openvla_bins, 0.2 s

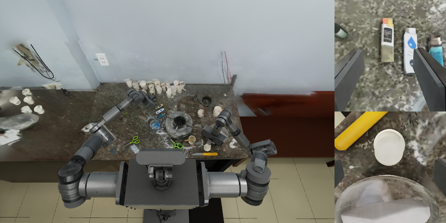R 304 219 1260, 0 53 85, -79 -52 32, 68. L -111 -71 1444, 44 17 88, 57 70 -42, 37. Camera 1315, -1 -52 -86

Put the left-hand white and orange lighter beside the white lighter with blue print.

done
